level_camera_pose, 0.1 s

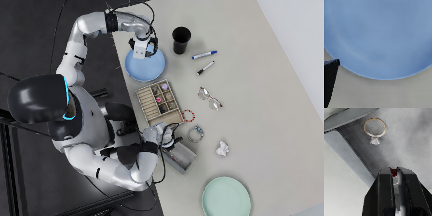R 31 868 56, 15 94 -29, 87 1 49, 5. L -76 801 478, -1 100 0, -99 -1 16, 83. Camera 913, 0 97 26, 100 0 0
R508717264515594471587501549005 L481700369499600500401499516083

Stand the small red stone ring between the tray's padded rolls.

R505709272506599492588499547000
